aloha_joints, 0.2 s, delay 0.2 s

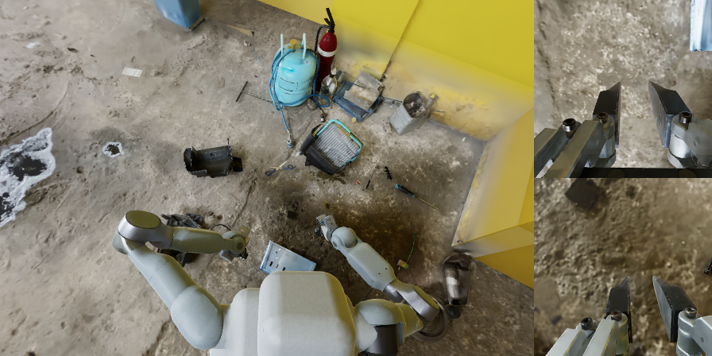R joints -53 49 -16 89 44 -40 6, 426 -183 78, 39 23 -89, 48 -88 -1, 21. L joints -21 -42 106 -117 -123 23 -44, 258 197 173, 0 1 -100, -44 -90 -1, 23. Camera 53 53 1548, 40 2 -92, 2 -100 -1
[-0.359, -0.729, 1.857, -2.036, -2.150, 0.397, -0.773, 0.22, -0.926, 0.849, -0.277, 1.556, 0.770, -0.701, 0.110, 0.21]

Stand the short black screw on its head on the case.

[-0.359, -0.729, 1.857, -2.036, -2.150, 0.397, -0.773, 0.22, -0.537, 0.824, -0.669, 1.384, 1.288, -0.720, 0.366, 0.22]
